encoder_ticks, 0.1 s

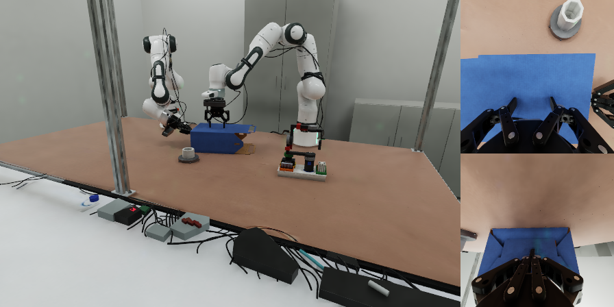R joints 29 24 5 -132 92 125 27, 333 -78 74, -27 82 -50, -95 -30 0, 0. L joints -61 12 3 -126 0 138 -75, 306 65 128, 1 0 -100, 31 -95 1, 81. Camera 1665 804 487, -85 -41 -32, -43 90 0
2378,2324,2111,541,3095,3474,2355,0,1354,2189,2085,613,2053,3623,1194,81

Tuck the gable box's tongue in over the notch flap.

2393,2361,2126,577,3133,3492,2346,0,1357,2200,2084,616,2051,3623,1210,80
